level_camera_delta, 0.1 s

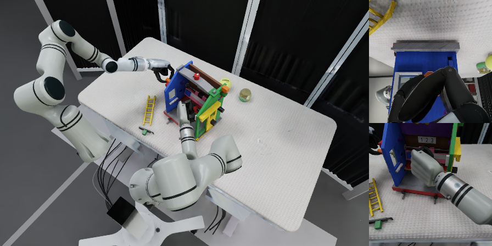R 62 867 652, 68 50 53, -58 -8 81, 35, tips -17 94 113, -33 124 135, -29 87 77, -41 86 60, -60 81 54. L -78 857 813, 56 63 -54, 70 -1 72, 18, tips 16 96 109, 41 111 136, 36 84 80, 48 85 63, 64 81 53. Camera 976, 0 83 55, 100 0 0

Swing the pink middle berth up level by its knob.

R500500500500500500506t500500500i500500500m500500500 L501500498500499499482t500500500i500500500l500500500
